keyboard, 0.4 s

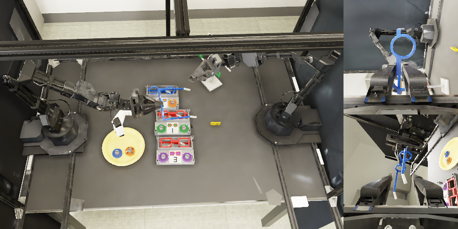R 80 899 710, -86 0 -52, -15 95 26, 39. L -41 906 589, 100 1 -5, -1 100 2, 7. Camera 1175, 0 86 52, 100 0 0

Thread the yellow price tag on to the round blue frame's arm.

R> d14 f13 s6 i12 e11 j1 L> a34 f32 w10 i1 q10 l2 x7
